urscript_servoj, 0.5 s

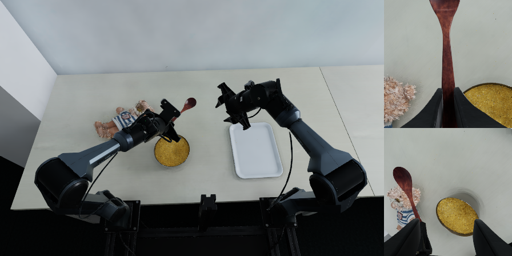R joints 30 80 -75 16 62 79, 282 -88 287, 28 37 -89, -75 -50 -44, 49. L joints -39 80 -47 25 25 -11, 306 108 184, 59 -26 -76, -64 -73 -24, 14. Camera -143 22 931, 49 0 -87, -2 -100 -1
servoj([0.5322, 1.3907, -1.3006, 0.2762, 1.0845, 1.3824]) # right
rq_move(130) # right
servoj([-0.6890, 1.3915, -0.8212, 0.4299, 0.4386, -0.1907]) # left
rq_move(220) # left

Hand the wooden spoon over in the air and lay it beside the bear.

rq_move(128) # right
servoj([-0.4489, 1.3598, -0.8018, 0.4166, 0.4372, -0.1722]) # left
rq_move(255) # left
